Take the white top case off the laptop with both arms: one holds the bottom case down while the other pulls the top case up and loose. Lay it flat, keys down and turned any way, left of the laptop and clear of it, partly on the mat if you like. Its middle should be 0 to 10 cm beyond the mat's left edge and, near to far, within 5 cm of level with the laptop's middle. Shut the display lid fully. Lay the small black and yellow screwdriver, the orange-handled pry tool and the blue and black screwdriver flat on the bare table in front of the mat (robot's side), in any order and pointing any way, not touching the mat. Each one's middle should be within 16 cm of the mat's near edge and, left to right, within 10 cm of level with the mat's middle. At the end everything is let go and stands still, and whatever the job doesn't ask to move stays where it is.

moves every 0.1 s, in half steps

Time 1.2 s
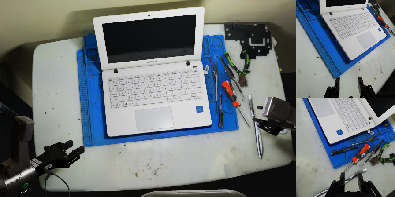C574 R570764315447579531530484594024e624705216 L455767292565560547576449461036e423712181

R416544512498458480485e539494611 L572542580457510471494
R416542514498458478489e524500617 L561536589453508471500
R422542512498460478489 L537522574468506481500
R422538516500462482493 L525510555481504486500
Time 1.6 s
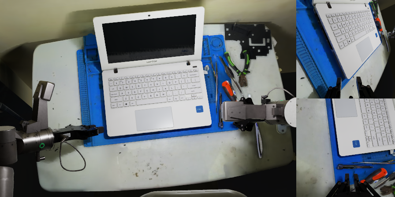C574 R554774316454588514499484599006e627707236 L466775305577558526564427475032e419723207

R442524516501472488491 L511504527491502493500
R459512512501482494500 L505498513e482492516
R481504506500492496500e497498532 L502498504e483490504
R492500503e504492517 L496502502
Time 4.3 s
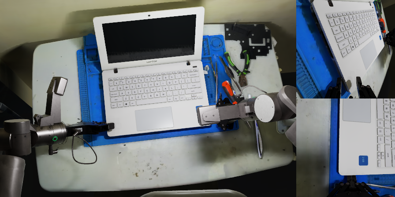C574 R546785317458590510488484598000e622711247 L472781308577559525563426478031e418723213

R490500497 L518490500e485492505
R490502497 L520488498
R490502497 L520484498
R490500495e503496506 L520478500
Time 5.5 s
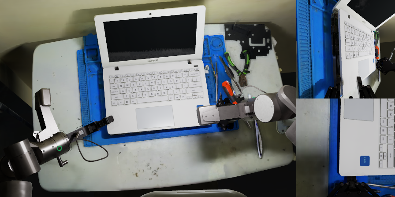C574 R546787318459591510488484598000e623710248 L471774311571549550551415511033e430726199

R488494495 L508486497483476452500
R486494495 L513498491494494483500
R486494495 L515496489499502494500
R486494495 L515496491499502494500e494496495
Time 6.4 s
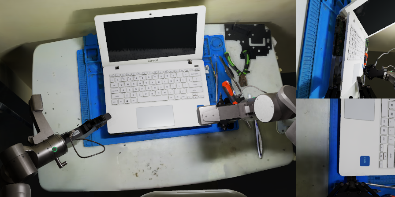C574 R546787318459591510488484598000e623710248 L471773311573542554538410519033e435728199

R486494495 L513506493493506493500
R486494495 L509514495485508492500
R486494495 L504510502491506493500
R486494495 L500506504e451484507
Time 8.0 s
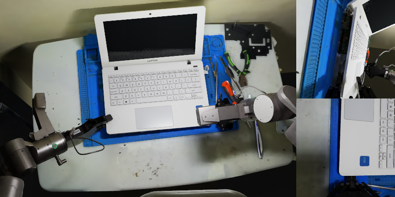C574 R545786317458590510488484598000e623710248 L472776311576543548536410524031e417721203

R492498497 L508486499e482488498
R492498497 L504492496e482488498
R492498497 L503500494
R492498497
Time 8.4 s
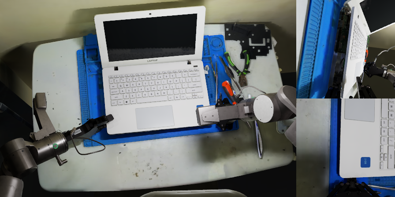C574 R545786317458590510488484598000e623710248 L473775311577543548536410524031e416720203

R494498497
R494498497
R494498497
R494498497
R494498497
R494498497
R494498497 L504498500504498496500
R494498497 L506494499509498491500
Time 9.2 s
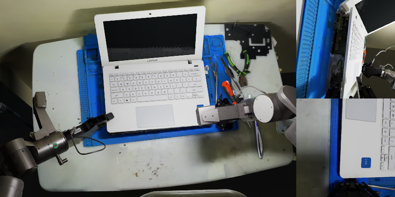C574 R545786317458590510488484598000e623710248 L473774312577541549535409522031e416720203

R494498497 L513496493514498485492
R494498497 L517498492516496484492
R494498497 L519498490516496482491
R494498497 L517498492516496480495e506502499
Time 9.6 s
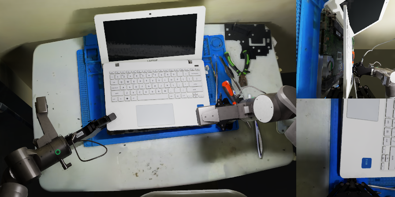C574 R545786317458590510488484598000e623710248 L476770312580524555523403509023e417720201

R494498497 L513502491512498485495
R494498497 L511506493507500491500
R494498497 L504504500505498494481
R494498497 L502508502502498498482
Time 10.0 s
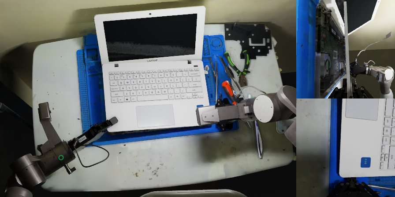C574 R545786317458590510488484598000e623710248 L478770310581513558514401503008e418721202

R494498497 L498508502500500500492
R494498497 L498506504
R494498497 L499500506
R494498497 L500500504
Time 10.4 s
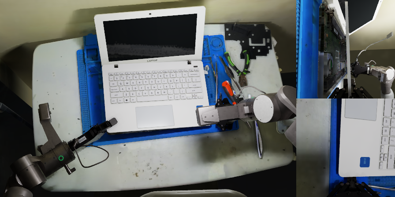C574 R545786317458590510488484598000e623710248 L478772310581513558514401503005e418721202

R494498499
R496498500 L500498504
R496498498 L500498504
R496498498 L500498504
R496498500 L500498504
R496498498 L500498504
R496498498 L500500504
R496498500
R496498500
R496498498
R496498498
R496498500 L500494498500500498496
R496498500 L496490496500500496496
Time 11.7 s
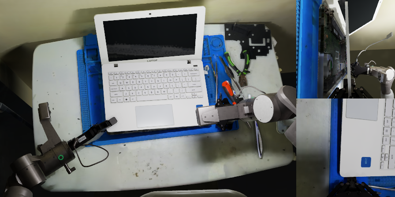C574 R545786317458590510488484598000e623710248 L478771311581513558513401503005e418721202

R496498498 L491480487503500488496
R496498498 L482476480502500484496
R504484500 L477472470505496486496
R516470502 L474462463513492491496
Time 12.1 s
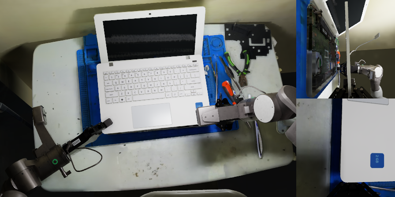C574 R545784317457590509487484598000e624709248 L475764308580501559503400497005e417718198

R535442512502500500514 L469440445532482505496
R552424519502502498506 L465424432546472519496
R544418545510502501515 L467428428547468531496
R532420564514500503511 L466440436544466541496
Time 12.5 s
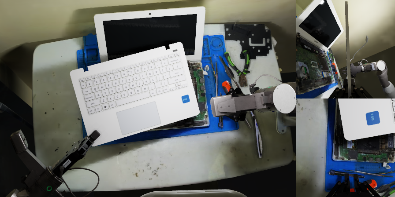C574 R550768322454588512487480597012e629703249 L467749297568491573525409466005e418709181

R523420575516500504526 L465452452541462552496e548444404
R522418583518500504519e511472531 L463462464538460562496e563448412
R516422580518500506527e509474533 L461466470536456566496
R514426582518500504518 L461468472535456568496
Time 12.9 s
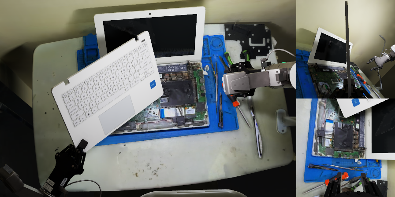C574 R552752336449584521487469594045e630699255 L460741291547495588573447458005e431700165

R496436576514502503521 L460476474533460570496
R483442573512502505513 L458484478529462571496
R463454565510500503513e474504554 L456496481525466573496
R452464561508500503508e470502559 L453504483522472577496
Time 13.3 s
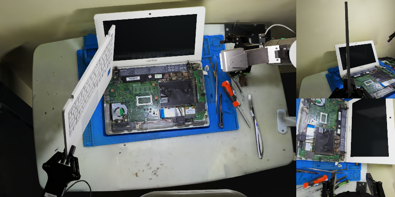C574 R548743348447581526488462592064e626700263 L454738288530494595595497470005e446698158

R434476558506502501506 L449520485518476580496
R422484554 L445530490514480584496
R407490547 L442536496509482585496e574532528
R405492549 L440540498507484587496e563534535
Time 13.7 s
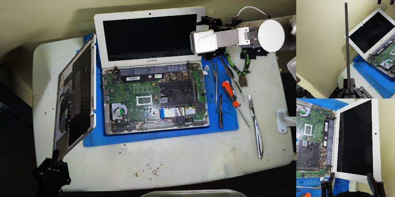C574 R529740359447580528488460591069e612704277 L445747285519502598575564484005e465703162

R405496547e435494566 L446544497504490583496
R405496545e433486564 L444548496504490577496
R413494545 L444550494507496565496e478528520
R415494544 L449554491506502555496e428518499
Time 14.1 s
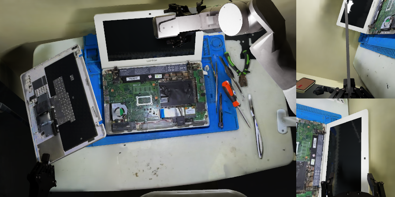C574 R509739367446580528488460591069e599703289 L435758284513508599532594488005e469710169

R440498534 L463560488502510542496
R466498523 L469560489503514530496
R490500515e495486514 L471550491504512524496e413510507
R501502508e507484507 L475542491502510520496e423504506
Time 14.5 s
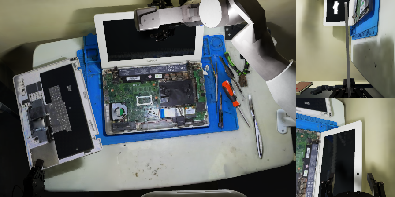C574 R501738370446579528488460591069e591701293 L429770282519510598508599488005e454713170

R513504509 L491528493501510512496
R513504509 L492516497501506506496
R511502507 L494504499
R509502507 L496498500
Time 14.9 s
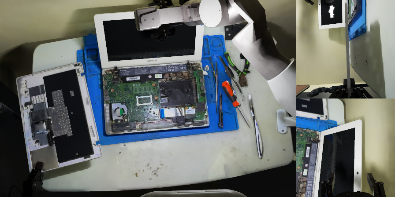C574 R501739370446579528488460591069e592700294 L428774281522511597504599488005e448714171

R510502505 L498494502
R510502505 L498494502
R510502505 L498494502
R509504507 L498494502
R508504505 L498494502
R506502505 L498496502
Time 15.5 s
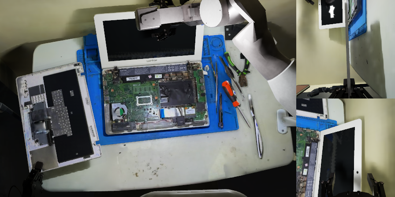C574 R502739370446580528488460591069e592700294 L428773281522511597504599488005e448714171

R506502505 L500496500
R506502505
R506502505
R506502505
R506502505
R504500502
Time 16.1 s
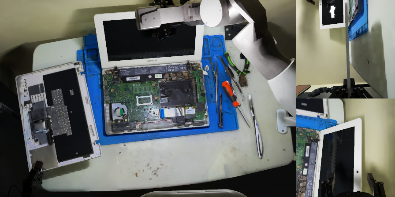C574 R502739371447580528488460591069e592700294 L428773281522510597503599489005e448714171

R504500502
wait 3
L500510498
L500516498
L500524500
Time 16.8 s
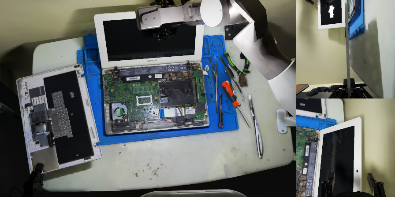C574 R502739371447580528489460591069e592700294 L428775280522511597504599488005e448714171

L497522508
L499518508
L499512508
L498504504494500503514
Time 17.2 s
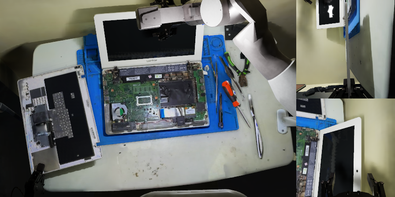C574 R502739371447580528489460591069e592700294 L428778280522510597504599489005e447716173

L498498502485500505512
L496494498467496491524
L494498497452492475517
L492496497452488473518e523474472
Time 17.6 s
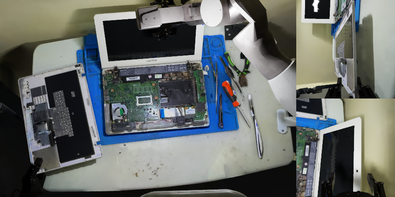C574 R502739371447580528489460591069e592700294 L426778281520534592517591463032e453712169

L490502495452486475510e502474476
L498510484461494488505
L496510479474498501500
L495508471489506513500
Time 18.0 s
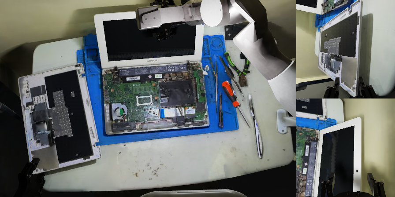C574 R502739371447580528489460591069e592700294 L425779279518553583524579444039e453707165

L497502468500514520500e478468478
L494506455502514522500e475462473
L497510447500516522500
L500510464499510512500
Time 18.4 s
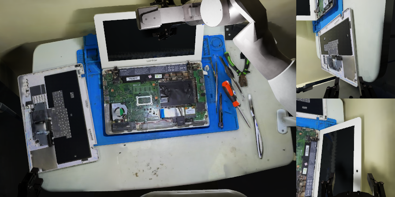C574 R502739371447580528489460591069e592700294 L425779273518553583508583445039e450702161

L498508482
L497508492
L497508492
L497508494
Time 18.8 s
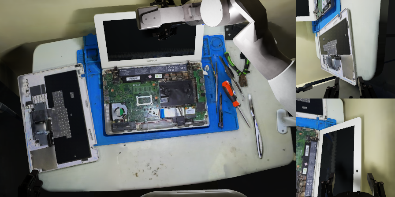C574 R502739371447580528489460591069e592700294 L425779271519553583506583445039e450701160

L499506494
L499506494
L499506494
L499506494
L499506494
L498504496
L498504498
hold
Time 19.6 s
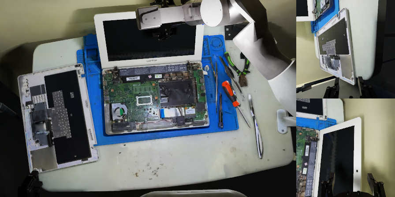C574 R502739371447580528489460591069e592700294 L424780271519554582506583445039e450701160

hold
R500508504 L498496496
R499516508 L499490492
R498538516 L497474486
R496556522500502500500 L496462479
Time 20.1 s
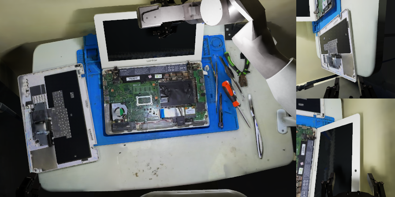C574 R503742374446579529489459591069e591701294 L424777269519554582506583444039e450699159

R500546496502504500500 L494458477
R501524468504502500500 L494460475
R505496430508500501500 L496470481e496464483
R508478406512498501500 L497482488e493472487
